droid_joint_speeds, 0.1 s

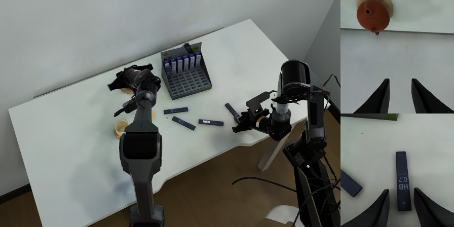R joints 62 111 -6 43 -59 6, 236 -199 25, 74 7 -67, 8 -100 -1, 31. L joints -17 102 -78 53 36 106, 480 170 226, 78 8 -62, -11 99 -1, 26. Camera -250 365 1123, 48 -25 -84, -46 -89 0

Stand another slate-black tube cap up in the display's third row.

[-0.01, -0.01, -0.01, 0.00, 0.01, -0.02, 0.68, 0.02, 0.00, 0.01, -0.01, -0.02, 0.02, 0.75]
